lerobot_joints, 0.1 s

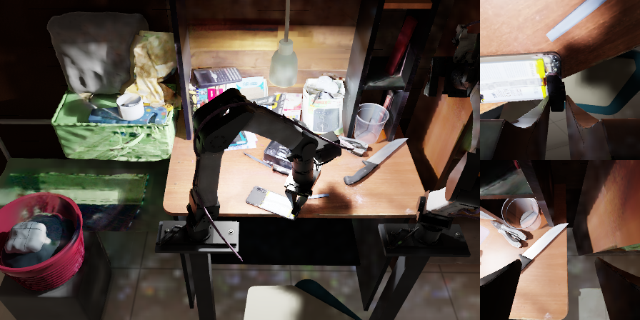R joints -16 58 74 -51 -15 -8, 274 -348 314, 84 3 -55, 1 -100 -3, 87. L joints -69 98 59 -44 -3 -42, 91 33 42, 10 -11 -99, -45 -89 5, 18. Camera -697 184 1033, 70 1 -72, 2 -100 0
{"right_j1.pos": -15.7, "right_j2.pos": 57.6, "right_j3.pos": 73.8, "right_j4.pos": -50.8, "right_j5.pos": -14.6, "right_j6.pos": -8.0, "right_grip.pos": 100, "left_j1.pos": -69.1, "left_j2.pos": 97.5, "left_j3.pos": 59.4, "left_j4.pos": -43.9, "left_j5.pos": -3.2, "left_j6.pos": -42.0, "left_grip.pos": 20}

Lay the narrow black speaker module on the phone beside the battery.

{"right_j1.pos": -15.7, "right_j2.pos": 57.6, "right_j3.pos": 73.8, "right_j4.pos": -50.8, "right_j5.pos": -14.6, "right_j6.pos": -8.0, "right_grip.pos": 100, "left_j1.pos": -69.3, "left_j2.pos": 99.7, "left_j3.pos": 59.0, "left_j4.pos": -42.5, "left_j5.pos": -5.0, "left_j6.pos": -43.3, "left_grip.pos": 15}
